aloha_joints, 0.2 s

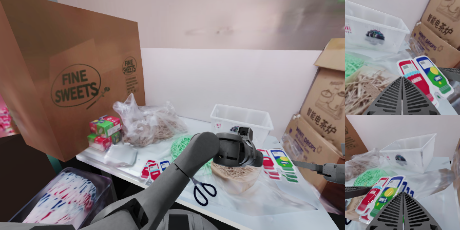R joints -127 -44 54 -114 60 -50 30, 202 -471 157, 80 30 -52, 17 -94 -29, 0. L joints 61 -10 46 -100 -60 58 46, 234 -332 150, 52 -63 -57, -58 -76 31, 0. Base. Camera -240 24 587, 90 2 -44, 2 -100 0
[1.067, -0.181, 0.806, -1.750, -1.053, 1.007, 0.798, 0.00, -2.223, -0.777, 0.948, -1.994, 1.054, -0.869, 0.525, 0.00, 0.000, 0.000, 0.000]

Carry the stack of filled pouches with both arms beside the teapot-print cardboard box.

[1.077, -0.259, 0.885, -1.671, -1.001, 0.936, 0.818, 0.00, -2.265, -0.755, 1.004, -1.915, 0.966, -0.834, 0.670, 0.00, 0.000, 0.000, 0.000]
